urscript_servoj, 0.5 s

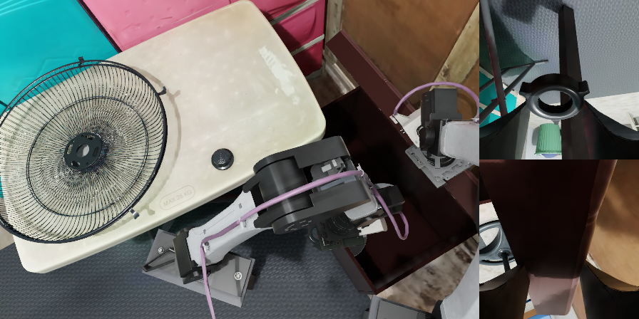R joints 12 118 58 -19 20 -37, 346 -241 659, 26 -31 -92, 66 -63 40, 48. L joints -56 135 63 -28 0 7, 152 15 571, -10 15 -98, -89 -45 2, 53. Camera -1 2 1473, 30 26 -92, 30 -94 -17
servoj([0.2031, 2.0601, 1.0167, -0.3252, 0.3564, -0.6380]) # right
rq_move(113) # right
servoj([-0.9691, 2.3567, 1.0999, -0.4886, -0.0029, 0.1263]) # left
rq_move(99) # left

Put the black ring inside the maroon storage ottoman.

rq_move(130) # right
servoj([-1.0426, 2.5956, 1.3008, -0.3338, -0.0297, 0.0811]) # left
rq_move(220) # left
